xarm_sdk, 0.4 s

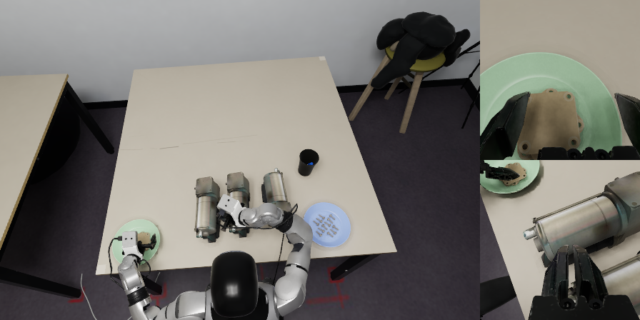R 284 55 207, 36 68 -63, 88 -47 0, 4. L 278 361 64, 83 -5 -55, -4 -100 3, 82. Camera -86 -8 1174, 52 -2 -85, -7 -100 -2
right.set_servo_cartesian([283.6, 54.9, 207.4, -179.9, -50.7, 62.1])
right.set_gripper_position(39)
left.set_servo_cartesian([277.7, 361.1, 64.2, 177.0, -56.6, 0.0])
left.set_gripper_position(850)

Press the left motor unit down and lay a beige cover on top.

right.set_servo_cartesian([280.0, 86.4, 194.8, -179.2, -55.3, 59.9])
right.set_gripper_position(35)
left.set_servo_cartesian([264.1, 376.9, 63.4, 178.5, -53.6, 1.4])
